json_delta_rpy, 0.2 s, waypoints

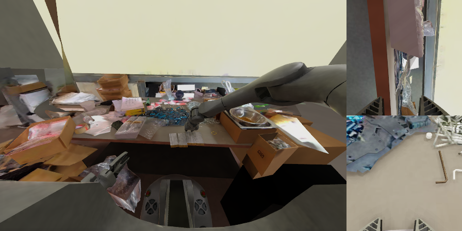R 434 -114 18, 57 -1 -82, -3 -100 -2, 35. L 160 323 30, 94 -33 0, 0 0 100, 38. Base. Camera -236 23 564, 86 0 -51, 0 -100 0

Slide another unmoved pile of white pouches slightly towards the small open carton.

{"right": {"position": {"x": -6.4, "y": 0.1, "z": -0.1}, "rotation": {"roll": -0.3, "pitch": 0.0, "yaw": 0.4}, "grip": 0.30}, "left": {"position": {"x": 0.0, "y": 0.0, "z": -0.1}, "rotation": {"roll": 0.0, "pitch": 0.1, "yaw": 0.0}, "grip": 0.33}, "base": {"forward": -0.2, "left": 0.1, "turn_left": 0.0}}
